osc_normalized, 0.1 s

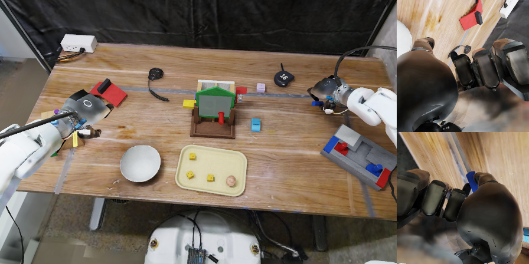R 661 -395 97, 20 -14 -97, -94 -31 -15, 14, tips 7 -146 239, 6 -168 240, 13 -139 144, 30 -147 140, 45 -146 122. L 453 317 239, 29 21 -93, 95 -19 26, 35, tips -41 136 239, -41 180 239, -17 145 149, 0 151 138, 18 158 128. Camera 38 19 900, 52 2 -86, 4 -100 0

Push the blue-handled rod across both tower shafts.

[-0.009, 0.011, 0.049, 0.105, -0.004, -0.024, 1.00, 0.000, 0.000, 0.000, 0.000, 0.000, 0.000, 0.000, 0.000, 0.000, 0.000, 0.000, 0.000, 0.000, 0.000, 0.000, 0.000, 0.000, 0.000, 0.000, 0.000, 0.000, 0.21, 0.000, 0.000, 0.000, 0.000, 0.000, 0.000, 0.000, 0.000, 0.000, 0.000, 0.000, 0.000, 0.000, 0.000, 0.000]
